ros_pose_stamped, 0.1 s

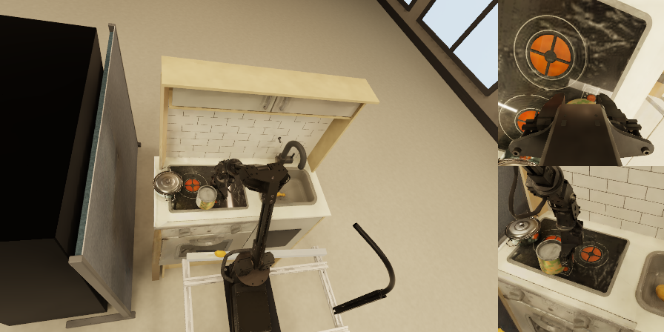R 290 63 105, 0 0 -100, -92 -40 0, 41. Camera -218 234 968, 57 -27 -78, -11 -96 25
pose: {position: {x: 0.2903, y: 0.0634, z: 0.1048}, orientation: {x: 0.838, y: -0.546, z: -0.002, w: 0.001}}
gripper: {position: 0.0408}

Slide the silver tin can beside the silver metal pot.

pose: {position: {x: 0.3011, y: 0.0551, z: 0.1252}, orientation: {x: 0.837, y: -0.548, z: 0.011, w: -0.012}}
gripper: {position: 0.0401}
